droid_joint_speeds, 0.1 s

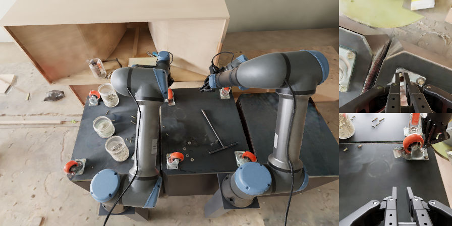R joints -86 -127 -102 -37 133 -86, 619 -197 160, 0 68 -73, 100 -1 0, 18. L joints -98 -147 -70 -53 90 -31, 740 41 38, 0 0 -100, 37 -93 0, 9. Camera -184 28 1089, 56 0 -83, -4 -100 -2

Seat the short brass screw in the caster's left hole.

[0.00, 0.00, 0.00, 0.00, 0.00, 0.00, 0.81, 0.00, -0.01, -0.01, 0.02, 0.00, 0.00, 1.00]
